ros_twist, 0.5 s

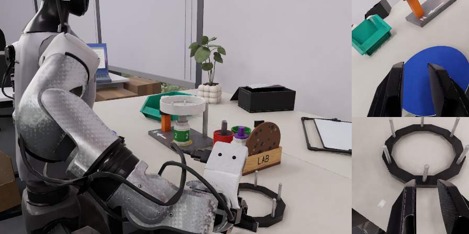R 183 -344 48, 75 45 -49, 52 -85 1, 21. L 92 225 49, 95 -24 -20, -31 -80 -52, 23. Camera -116 -660 327, 49 82 -29, 86 -51 0

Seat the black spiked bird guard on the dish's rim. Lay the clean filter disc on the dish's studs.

right_twist: {linear: {x: 0.000, y: 0.000, z: 0.000}, angular: {x: 0.00, y: 0.00, z: 0.00}}
right_gripper: {position: 0.021}
left_twist: {linear: {x: -0.069, y: 0.004, z: -0.018}, angular: {x: 0.62, y: 0.00, z: 0.28}}
left_gripper: {position: 0.024}
